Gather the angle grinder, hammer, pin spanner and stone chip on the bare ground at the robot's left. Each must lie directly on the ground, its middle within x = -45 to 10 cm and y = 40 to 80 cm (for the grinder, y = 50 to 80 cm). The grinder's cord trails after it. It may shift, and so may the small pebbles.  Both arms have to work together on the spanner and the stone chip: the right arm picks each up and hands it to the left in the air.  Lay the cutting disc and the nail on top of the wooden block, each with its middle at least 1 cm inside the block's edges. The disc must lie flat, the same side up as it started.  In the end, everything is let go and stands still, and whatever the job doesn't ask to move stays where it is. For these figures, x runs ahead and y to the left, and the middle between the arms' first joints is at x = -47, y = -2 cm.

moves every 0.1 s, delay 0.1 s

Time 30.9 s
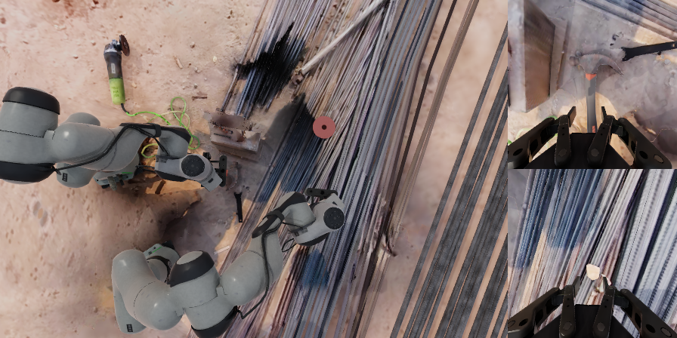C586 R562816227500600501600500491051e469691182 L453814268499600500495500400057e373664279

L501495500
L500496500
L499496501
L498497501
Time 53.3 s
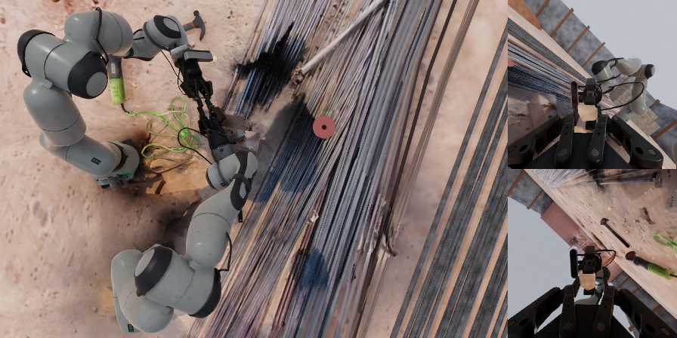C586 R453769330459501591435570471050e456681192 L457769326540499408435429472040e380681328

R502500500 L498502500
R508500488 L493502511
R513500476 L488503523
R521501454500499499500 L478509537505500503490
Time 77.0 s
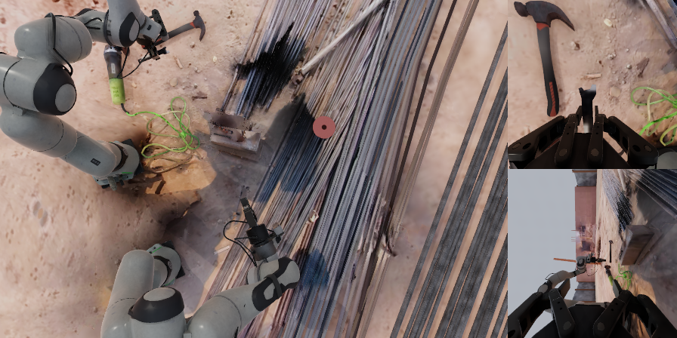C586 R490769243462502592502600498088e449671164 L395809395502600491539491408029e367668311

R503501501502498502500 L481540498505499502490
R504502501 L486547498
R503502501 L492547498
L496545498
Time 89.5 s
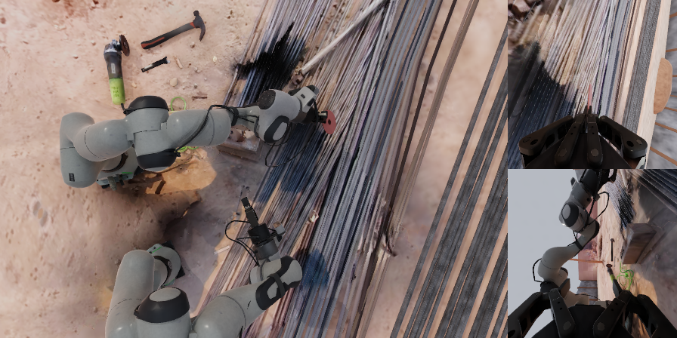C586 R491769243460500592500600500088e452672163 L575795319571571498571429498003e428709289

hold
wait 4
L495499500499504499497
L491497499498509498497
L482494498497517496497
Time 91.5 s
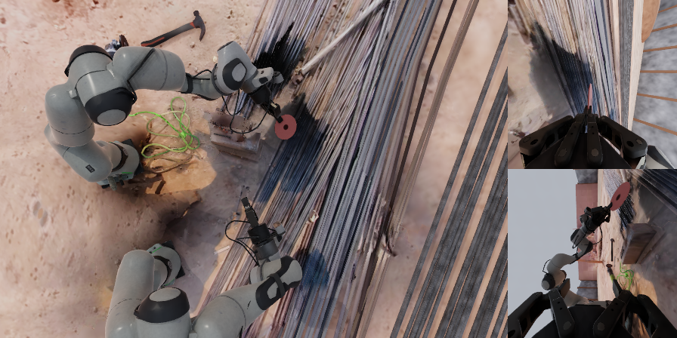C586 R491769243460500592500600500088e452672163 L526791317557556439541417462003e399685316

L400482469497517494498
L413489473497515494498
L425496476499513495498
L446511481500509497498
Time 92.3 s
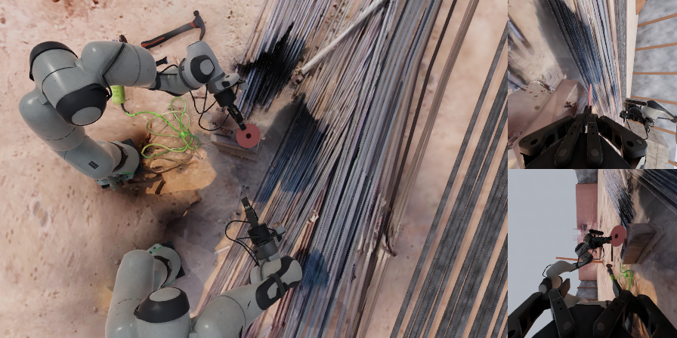C586 R491769243460500592500600500088e452672163 L492793310546550427528413459003e387675313

L495518492
L496513493
L497507493
L498502493
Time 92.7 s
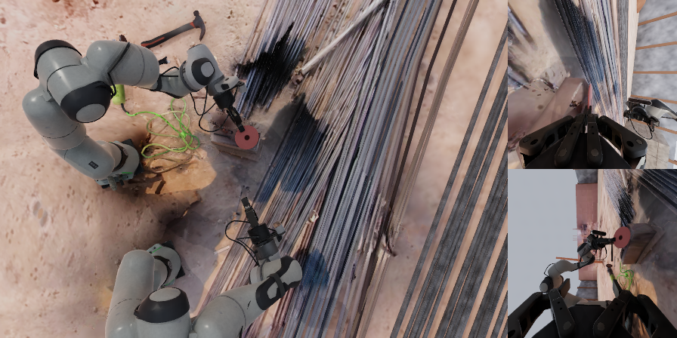C586 R491769243460500592500600500088e452672163 L490798309545550426528413459003e388677316

L499499494
L499499494501501498516
L499499494501501498516
L499499494501501498516
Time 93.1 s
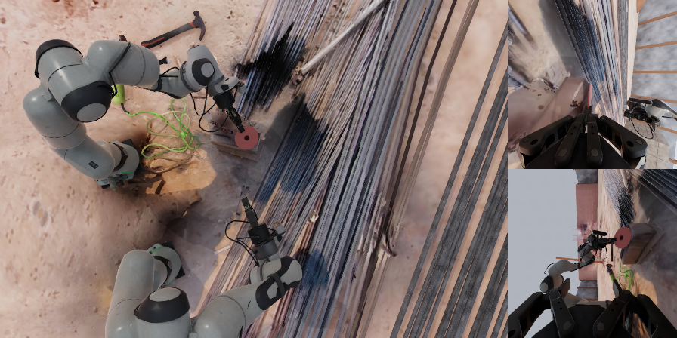C586 R491769243460500592500600500088e452672163 L490799309545550426528413459003e389678316

L499499494
L499499495
L499499496
L499499498
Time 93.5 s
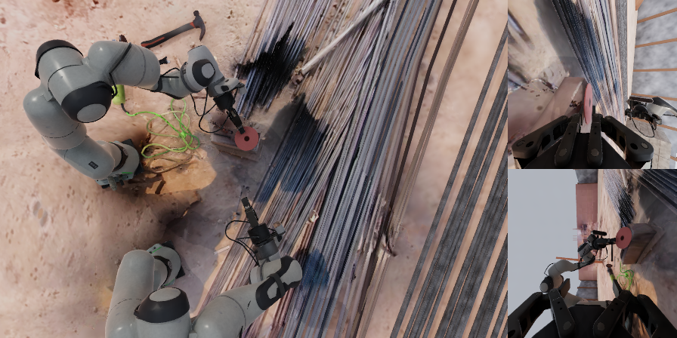C586 R491769243460500592500600500088e452672163 L490799308545550426526413458019e389678316

L500498499
L500497500
L500497500
L500497500
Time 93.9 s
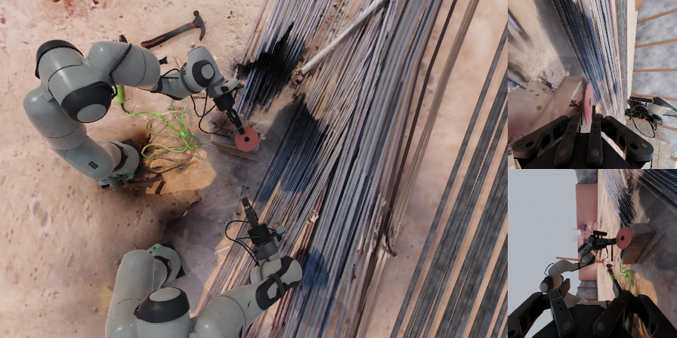C586 R491769243460500592500600500088e452672163 L490799307545550426526413458019e389678316

L498503502
L496510504
L495516507
L494520509
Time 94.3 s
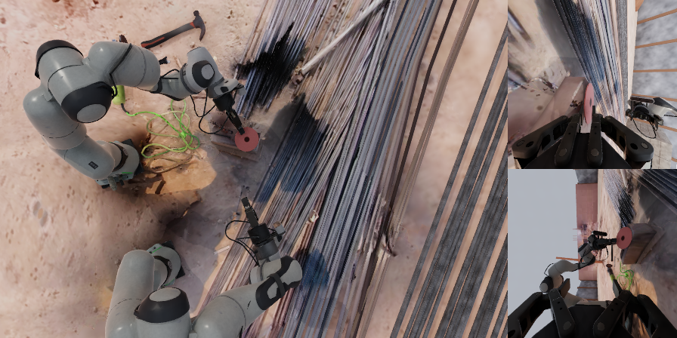C586 R491769243460500592500600500088e452672163 L490800307545550426526413458019e389678316

L492518515
L490516520
L489511524
L487507525
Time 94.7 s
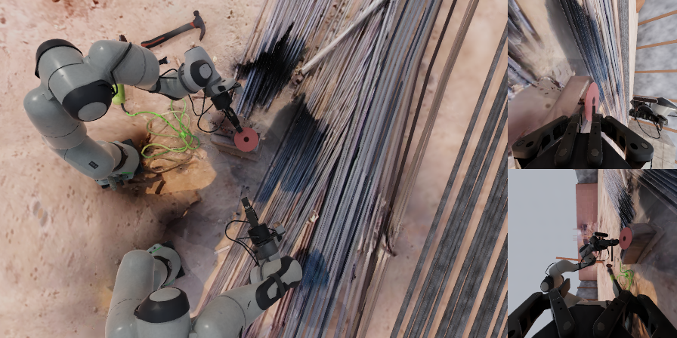C586 R491769243460500592500600500088e452672163 L488803310546551427527414457019e389678317

L484494526497502500500
L482483527497503501500
L477465532498504501527
L474449537499505501527
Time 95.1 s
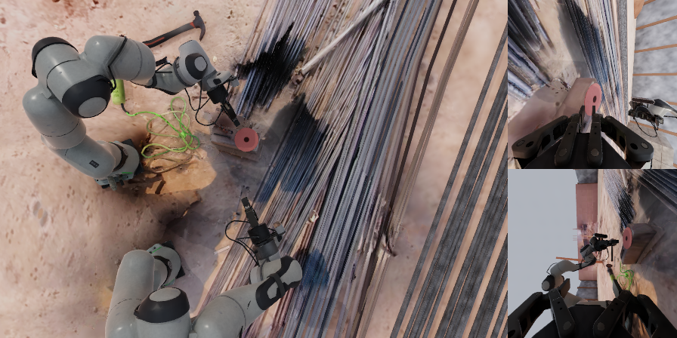C586 R491769243460500592500600500088e452672163 L484801318549549428526413458019e386678318

L474448533499504503540
L476454527500503504529
L481472516499503505516
L486488506499504505500
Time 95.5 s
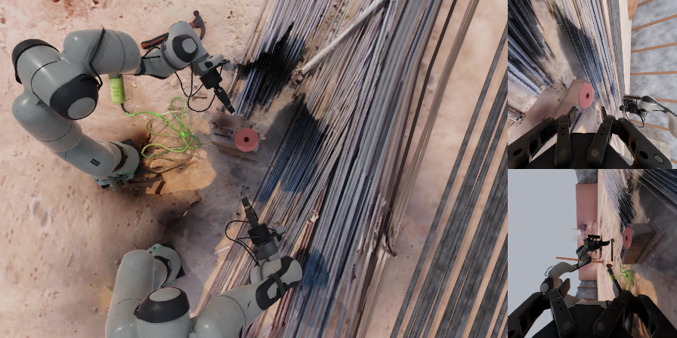C586 R491769243460500592500600500088e452672163 L480787327550548428523412458059e380674315

L488499501498504506500
L489504500498504506500
L489504501498503506500
L490504501498503506500
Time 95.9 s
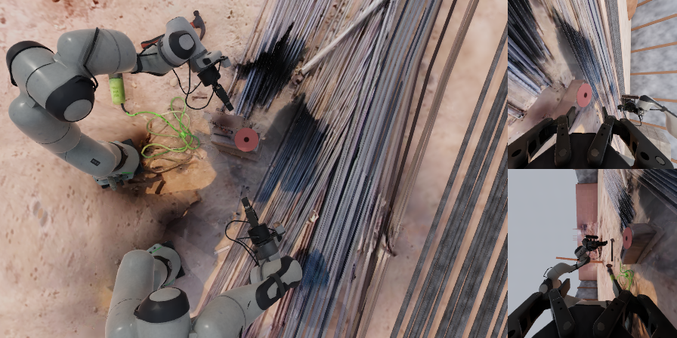C586 R491769243460500592500600500088e452672163 L479784328550548428523413457061e379672313

L492503502498503505500
L496502503499502503500
L500501504
L502501503
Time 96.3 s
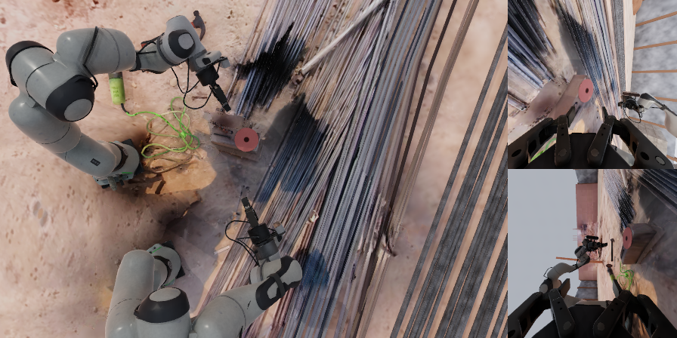C586 R491769243460500592500600500088e452672163 L476785328546550427526413458061e379672314

L503502501
L503503500
L502503500
L502503500
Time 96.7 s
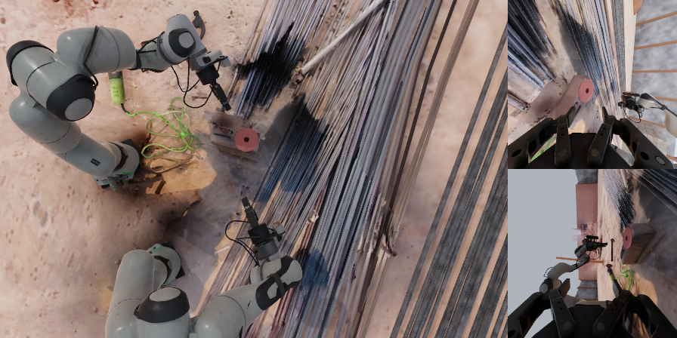C586 R491769243460500592500600500088e452672163 L476785328546550426527413458061e379673314

hold
hold
hold
hold
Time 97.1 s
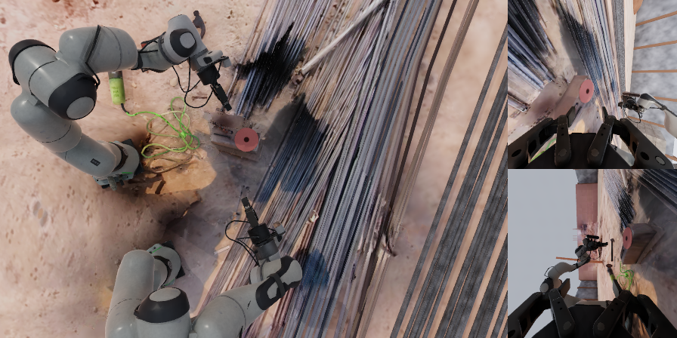C586 R491769243460500592500600500088e452672163 L477786328546549426527413458061e380673315

hold
hold
hold
hold
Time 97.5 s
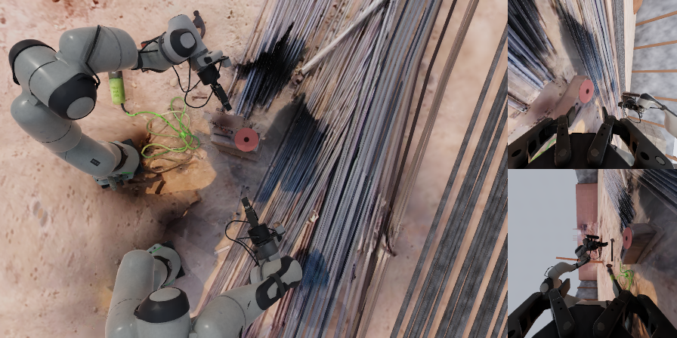C586 R491769243460500592500600500088e452672163 L477786328546549426527413458061e380673315

hold
hold
hold
hold
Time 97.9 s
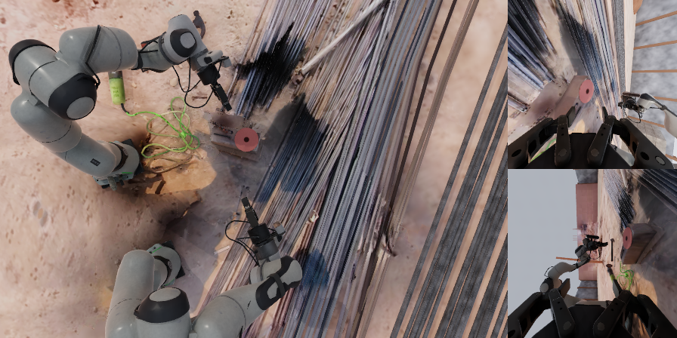C586 R491769243460500592500600500088e452672163 L477786328546549426527413458061e380673315

hold
hold
hold
hold
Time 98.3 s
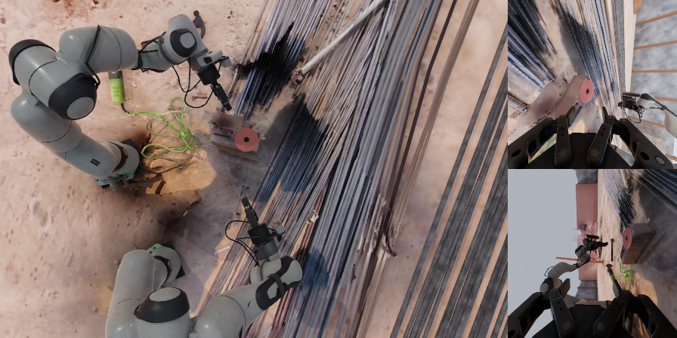C586 R491769243460500592500600500088e452672163 L477786328546549426527413458061e380673315

done
